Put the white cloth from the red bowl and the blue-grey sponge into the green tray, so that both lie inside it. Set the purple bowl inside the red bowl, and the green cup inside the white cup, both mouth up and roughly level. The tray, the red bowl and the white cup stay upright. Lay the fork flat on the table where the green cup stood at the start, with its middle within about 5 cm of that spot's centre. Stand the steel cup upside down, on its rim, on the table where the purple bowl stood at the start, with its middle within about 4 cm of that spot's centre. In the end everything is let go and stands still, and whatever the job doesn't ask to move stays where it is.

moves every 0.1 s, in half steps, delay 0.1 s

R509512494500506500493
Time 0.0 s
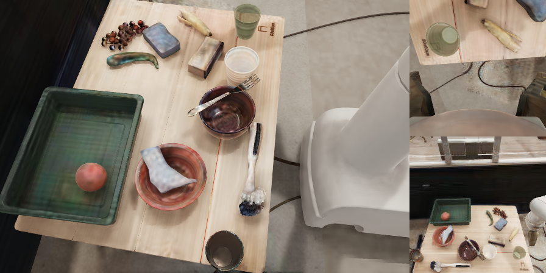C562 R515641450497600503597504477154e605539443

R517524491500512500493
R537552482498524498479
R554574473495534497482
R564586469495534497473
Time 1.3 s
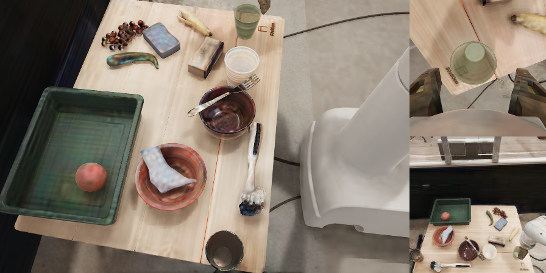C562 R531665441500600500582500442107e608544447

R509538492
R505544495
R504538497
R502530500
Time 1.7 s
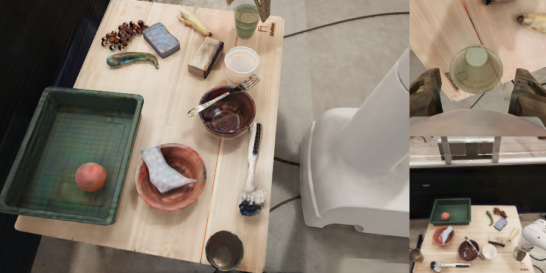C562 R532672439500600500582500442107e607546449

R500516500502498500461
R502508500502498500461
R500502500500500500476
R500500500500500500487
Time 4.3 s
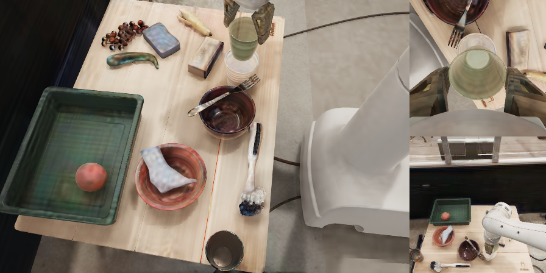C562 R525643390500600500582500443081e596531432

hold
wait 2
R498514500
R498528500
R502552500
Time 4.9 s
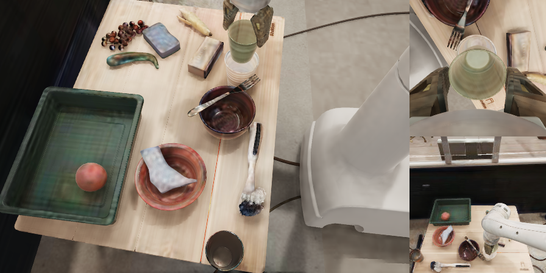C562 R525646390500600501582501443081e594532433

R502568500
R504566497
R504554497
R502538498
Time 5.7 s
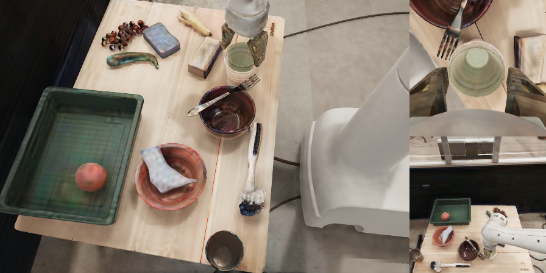C562 R525661390500600501582501443099e586539436

hold
hold
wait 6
R500484500
R500466500
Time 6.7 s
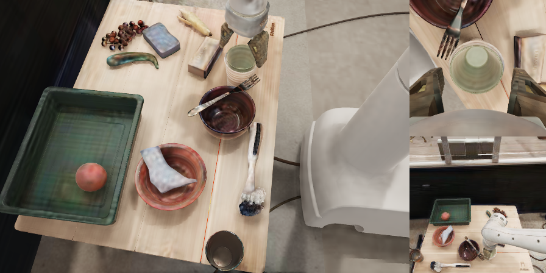C562 R525660390500600501582500443099e587538435

R488440478500512500487
R477424457500522500487
R457458426500532502466
R448498407500540502473
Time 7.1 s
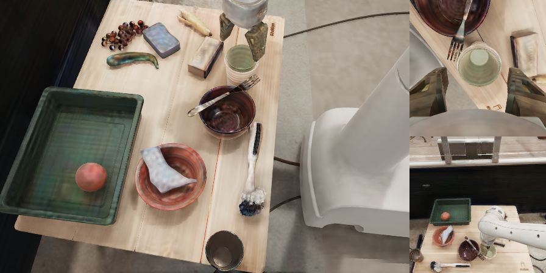C562 R521649383500600501571500429075e583536432

R449534403500538500464
R454550408500536500476
R474552439500520500485
R489546469
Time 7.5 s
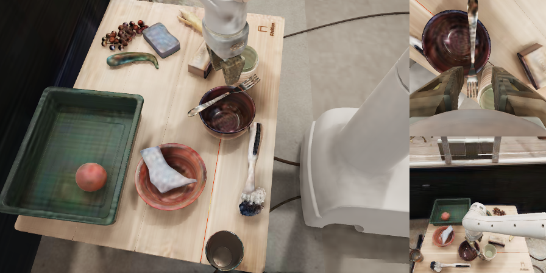C562 R512657367500600501551501414038e568540427

R499526492
R502510498
hold
hold
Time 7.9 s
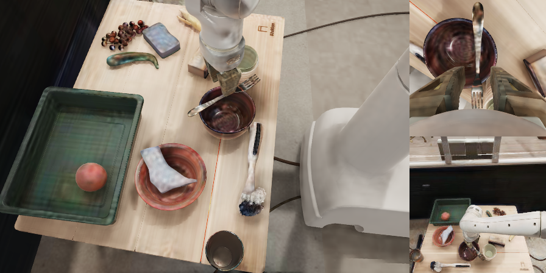C562 R512660366500600501551501414037e563543426

R500516500
R502532502
R504546501
R504550501
R504542499
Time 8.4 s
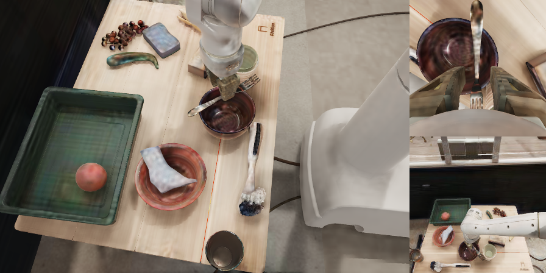C562 R512668366500600501551501414037e561545426

R502530500
R502516500498500498463
R502506500500500500463
R500502500500502500478
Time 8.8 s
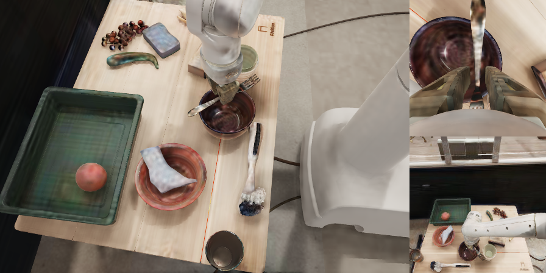C562 R512671366500600500551500414008e559548427

R500500500500500500493
R500500500500500500493
R500500500500500500493
R506488487
R512474474
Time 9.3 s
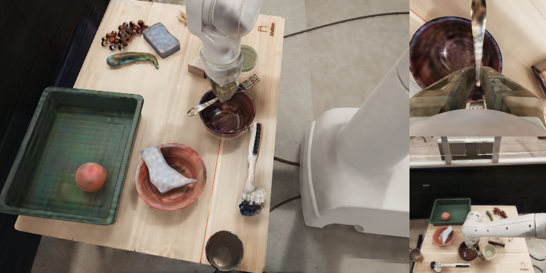C562 R512671366500600501550500414008e560547426

R517440479
R519416493
R513432520
R508458537
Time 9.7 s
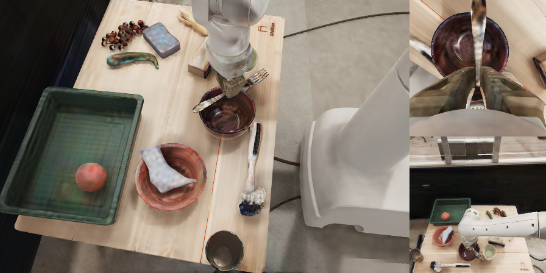C562 R516659364501600500552500414008e565542426

R505482530
R502492510
hold
hold
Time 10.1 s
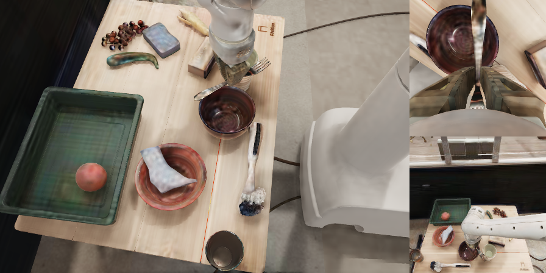C562 R517657368500600500551500414008e570539427

hold
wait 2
R503484508500496500493
R505468515500490500493
R511464553500466500493
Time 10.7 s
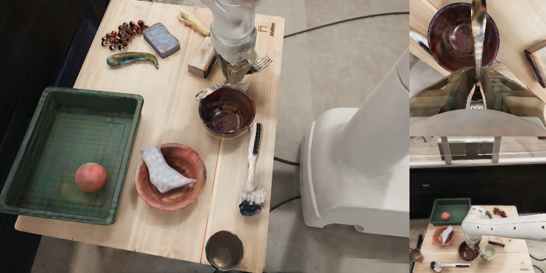C562 R518654369501600500554500416008e574538428

R519468588500442500493
R525480613500436502493
R528486619500432502493
R532492622500432500493
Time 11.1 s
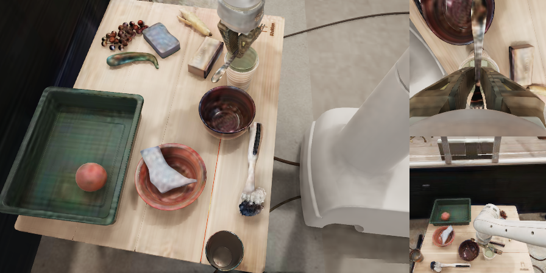C562 R522649388500600500589500454008e589535433

R532492622500432500493
R530494623500432500493
R531496625500432500493
R532522622500434500493
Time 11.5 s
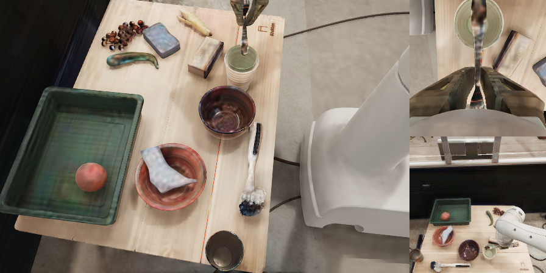C562 R528648412500600500600500510008e605535438

R534548618500436500493
R528590593500452498493
R519616568500468500493
R516630534498480498493
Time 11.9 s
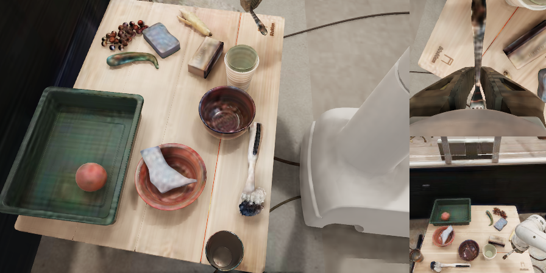C562 R532663431499600501588501547008e610541445

R513630516497490496493
R507606503
R503582495
R501554496
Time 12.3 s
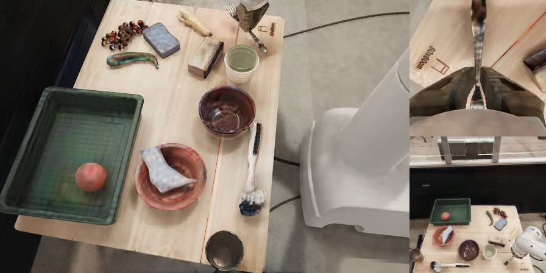C562 R533683434500600500586500551008e605552452

R502540498
R500520500500500500533
R500510500500500500533
R500504500500500500524
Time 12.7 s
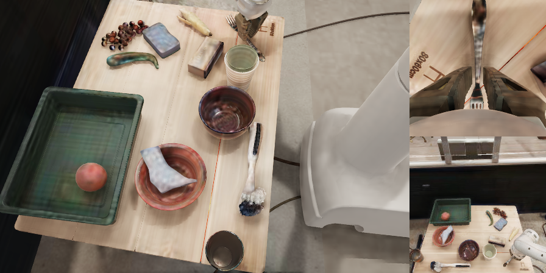C562 R534688433500600500586500551036e602555453

R500504500500500500506
hold
hold
hold
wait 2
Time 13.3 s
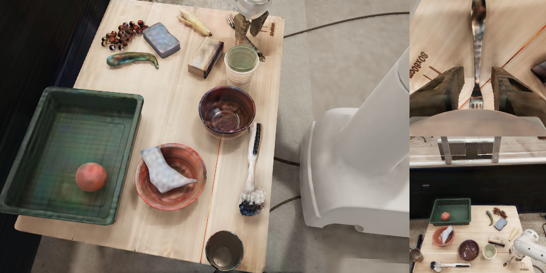C562 R534688433500600500586500551039e602555453

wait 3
R500480500
R500458500
R495412497
R493378495
